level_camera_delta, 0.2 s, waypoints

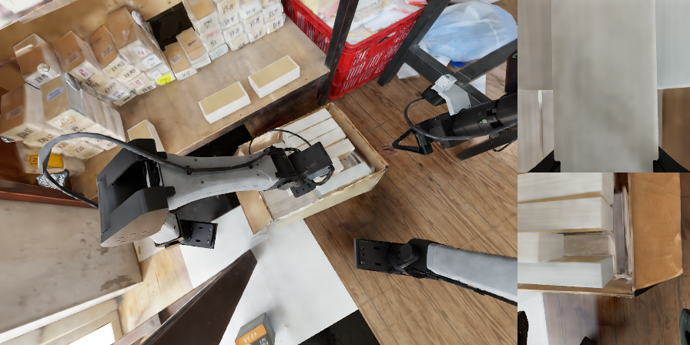R 327 426 210, -35 91 21, 89 25 39, 98. L 67 556 146, 31 94 14, 40 1 -92, 41. Camera 567, -14 94 30, 99 15 0

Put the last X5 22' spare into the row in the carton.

R500500500500500500501 L507535503504500492474
